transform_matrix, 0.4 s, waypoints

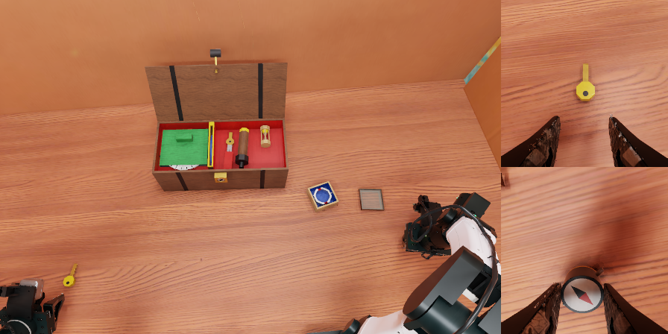R 224 -468 31, 14 0 -99, -23 -97 -3, 35. L 163 441 66, 64 -11 -76, -17 -99 0, 48. Camera 62 -36 909, 43 -3 -90, -9 -100 -1
right matrix: 0.963 -0.227 0.143 0.224 -0.229 -0.973 -0.003 -0.468 0.139 -0.030 -0.990 0.031; gripper: 0.035
left matrix: 0.749 -0.171 0.640 0.163 -0.129 -0.985 -0.113 0.441 0.649 0.002 -0.760 0.066; gripper: 0.048

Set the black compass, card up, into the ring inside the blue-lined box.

right matrix: 0.975 -0.063 0.212 0.255 -0.056 -0.998 -0.038 -0.451 0.214 0.025 -0.976 0.094; gripper: 0.000
left matrix: 0.748 -0.171 0.641 0.163 -0.128 -0.985 -0.114 0.441 0.651 0.003 -0.759 0.066
